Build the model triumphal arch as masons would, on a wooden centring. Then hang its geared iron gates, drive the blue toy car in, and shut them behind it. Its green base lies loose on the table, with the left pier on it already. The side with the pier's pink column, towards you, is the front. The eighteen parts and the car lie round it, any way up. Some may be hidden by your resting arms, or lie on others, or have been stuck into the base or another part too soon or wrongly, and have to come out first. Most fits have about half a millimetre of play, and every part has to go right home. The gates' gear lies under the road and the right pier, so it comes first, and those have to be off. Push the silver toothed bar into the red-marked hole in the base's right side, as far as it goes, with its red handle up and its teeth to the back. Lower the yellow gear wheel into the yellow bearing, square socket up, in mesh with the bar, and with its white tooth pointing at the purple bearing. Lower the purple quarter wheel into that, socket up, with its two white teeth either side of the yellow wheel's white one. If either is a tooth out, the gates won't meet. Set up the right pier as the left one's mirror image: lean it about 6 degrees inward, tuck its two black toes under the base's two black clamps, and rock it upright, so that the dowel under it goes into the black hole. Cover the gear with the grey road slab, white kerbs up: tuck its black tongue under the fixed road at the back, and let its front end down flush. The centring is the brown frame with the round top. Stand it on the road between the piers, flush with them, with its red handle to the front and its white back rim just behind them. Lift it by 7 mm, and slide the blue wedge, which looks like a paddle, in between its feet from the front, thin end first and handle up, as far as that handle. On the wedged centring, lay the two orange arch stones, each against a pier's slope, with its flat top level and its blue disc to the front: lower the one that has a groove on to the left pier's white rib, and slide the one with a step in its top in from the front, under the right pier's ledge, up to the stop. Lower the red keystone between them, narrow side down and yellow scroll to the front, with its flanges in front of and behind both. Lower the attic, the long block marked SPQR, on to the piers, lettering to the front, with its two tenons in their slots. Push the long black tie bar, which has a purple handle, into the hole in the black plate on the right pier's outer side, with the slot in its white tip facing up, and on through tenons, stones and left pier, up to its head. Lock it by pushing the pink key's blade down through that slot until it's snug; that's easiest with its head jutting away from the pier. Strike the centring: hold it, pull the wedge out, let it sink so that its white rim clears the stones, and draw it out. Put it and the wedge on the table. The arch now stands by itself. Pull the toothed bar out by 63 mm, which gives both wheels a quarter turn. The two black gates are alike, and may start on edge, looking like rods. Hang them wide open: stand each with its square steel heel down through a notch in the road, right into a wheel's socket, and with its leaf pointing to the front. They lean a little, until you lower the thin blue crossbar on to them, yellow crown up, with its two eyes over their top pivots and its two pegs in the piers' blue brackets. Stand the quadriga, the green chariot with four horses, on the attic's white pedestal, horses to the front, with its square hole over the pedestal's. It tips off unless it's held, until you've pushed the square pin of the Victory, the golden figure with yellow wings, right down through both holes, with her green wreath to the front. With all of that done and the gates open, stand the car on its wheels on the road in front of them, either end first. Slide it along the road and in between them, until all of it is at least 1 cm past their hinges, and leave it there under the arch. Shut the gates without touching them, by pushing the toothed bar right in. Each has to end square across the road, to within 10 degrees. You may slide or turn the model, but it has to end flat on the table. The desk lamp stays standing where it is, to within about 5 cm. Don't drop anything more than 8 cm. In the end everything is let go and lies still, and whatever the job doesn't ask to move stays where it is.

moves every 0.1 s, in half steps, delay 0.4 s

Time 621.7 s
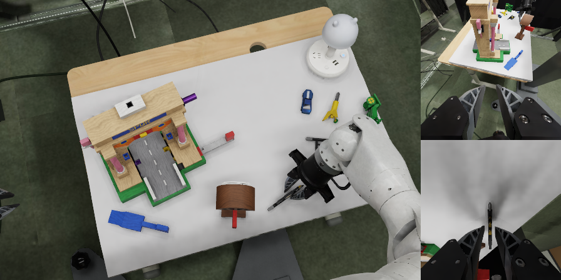C571 R546797313458586472557501418020e588702267 L391754300554578531549500413021e376664214

R498500500500500502480
R498500502500500502493
R496500502500500502495
R496500500500500500495
